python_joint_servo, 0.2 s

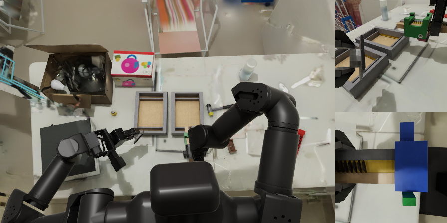R joints -109 -13 148 -128 7 16 36, 241 -82 118, 0 -1 -100, -8 100 -1, 50. L joints 11 60 -12 -113 -51 -35 -26, 339 180 163, 37 -65 -66, -27 60 -75, 32. Camera 36 23 1308, 33 0 -94, -3 -100 -1
right.servo_j([-1.901, -0.228, 2.588, -2.236, 0.115, 0.282, 0.621])
right.gripper.move(0.050)
left.servo_j([0.184, 1.047, -0.216, -1.978, -0.885, -0.605, -0.448])
left.gripper.move(0.032)

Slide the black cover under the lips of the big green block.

right.servo_j([-1.863, -0.173, 2.566, -2.177, 0.227, 0.185, 0.655])
right.gripper.move(0.008)
left.servo_j([0.129, 1.045, -0.254, -1.965, -1.050, -0.682, -0.335])
left.gripper.move(0.000)
